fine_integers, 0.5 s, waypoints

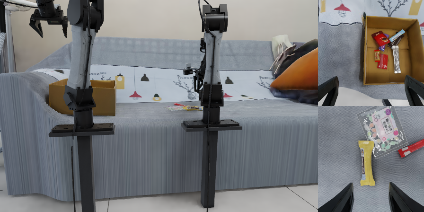R 292 -269 103, 3 32 -95, 100 -2 2, 50. L 231 373 348, 64 2 -77, 5 -100 2, 90. Camera -790 80 226, 97 -14 -18, -14 -99 0
29158,-26941,10297,-20728,-20418,-3586,4994,23101,37336,34823,-29498,-776,-10739,8998

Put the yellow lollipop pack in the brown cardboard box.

28744,-27356,8891,-20296,-20238,-3537,5042,23135,37340,34763,-29483,-777,-10746,9012
